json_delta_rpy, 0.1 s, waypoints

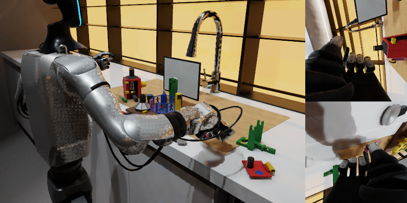R 341 -240 27, 8 57 -82, -99 16 1, 12, tips -4 -82 140, -3 -110 140, 3 -82 91, 19 -84 92, 32 -91 85. L 317 246 205, 61 -71 34, 69 69 21, 24, tips -2 83 137, -2 122 139, 6 89 85, 19 95 84, 32 100 78. Camera -221 -670 378, 60 73 -33, 77 -64 0

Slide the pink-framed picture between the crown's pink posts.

{"right": {"position": {"x": -5.3, "y": 25.4, "z": 46.6}, "rotation": {"roll": -7.8, "pitch": -6.1, "yaw": 8.5}, "grip": 0.00}, "left": {"position": {"x": 0.0, "y": 0.1, "z": -0.2}, "rotation": {"roll": 0.4, "pitch": 0.2, "yaw": -0.3}, "grip": 0.33, "thumb": {"thumb_x": 0.2, "thumb_y": 0.5, "thumb_z": -0.2}, "index": {"index_x": 0.1, "index_y": -0.5, "index_z": -0.2}, "ring": {"ring_x": 0.0, "ring_y": 0.0, "ring_z": -0.1}}}
